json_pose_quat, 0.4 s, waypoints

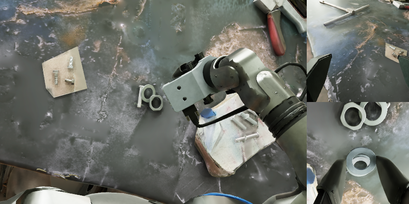R 272 -48 42, -8 8 -99, 67 74 1, 36. L 162 341 136, 83 -48 -28, -49 -87 4, 82. Camera 72 245 705, 21 -34 -92, 27 -88 39
{"right": {"position": [0.272, -0.048, 0.042], "rotation": [0.051, -0.359, -0.932, -0.023], "gripper": 0.036}, "left": {"position": [0.162, 0.341, 0.136], "rotation": [0.169, 0.776, -0.193, 0.576], "gripper": 0.082}}

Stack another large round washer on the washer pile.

{"right": {"position": [0.284, -0.058, 0.037], "rotation": [0.087, -0.400, -0.911, -0.043], "gripper": 0.000}, "left": {"rotation": [0.170, 0.776, -0.193, 0.576]}}
